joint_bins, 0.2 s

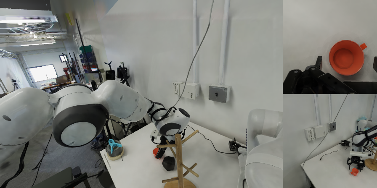R joints -16 61 16 -76 9 117 44, 645 41 37, -28 39 -88, 82 57 -1, 86. Camera 317 -420 641, 48 81 -32, 82 -55 -15

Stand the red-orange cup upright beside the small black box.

127 123 128 127 128 124 129 255
